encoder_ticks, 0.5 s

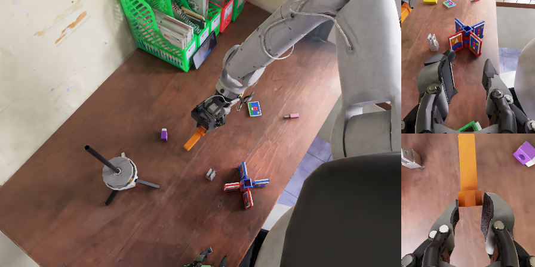R joints 50 -32 -101 -102 -30 -20 -23, 331 -330 99, 27 59 -76, 91 -41 0, 28. L joints 58 -30 -19 -116 65 -37 16, 178 14 184, -17 -96 -22, -99 17 2, 31. Camera 229 -14 903, 12 -34 -93, -94 -34 0
2616,1687,904,888,1706,1816,1790,28,2707,1704,1832,728,2786,1625,2226,31

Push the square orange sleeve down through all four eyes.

2626,1637,988,839,1854,1900,1979,0,2707,1704,1832,728,2786,1625,2226,32
